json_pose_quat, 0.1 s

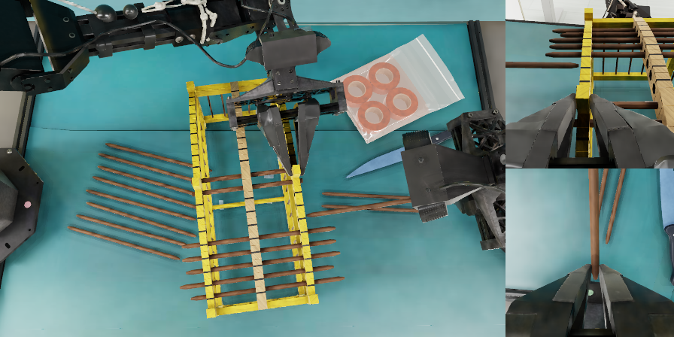R -10 -254 184, 3 4 -100, 99 14 3, 5. L 23 -47 190, -94 -15 -31, -15 99 -2, 9. Camera -135 6 694, 29 1 -96, 0 -100 -1
{"right": {"position": [-0.010, -0.254, 0.184], "rotation": [0.001, -0.655, -0.756, -0.023], "gripper": 0.005}, "left": {"position": [0.023, -0.047, 0.190], "rotation": [0.586, 0.056, -0.807, 0.050], "gripper": 0.009}}

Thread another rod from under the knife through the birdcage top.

{"right": {"position": [-0.010, -0.260, 0.180], "rotation": [-0.007, -0.655, -0.756, -0.017], "gripper": 0.000}, "left": {"position": [0.024, -0.047, 0.179], "rotation": [0.577, 0.060, -0.813, 0.048], "gripper": 0.000}}
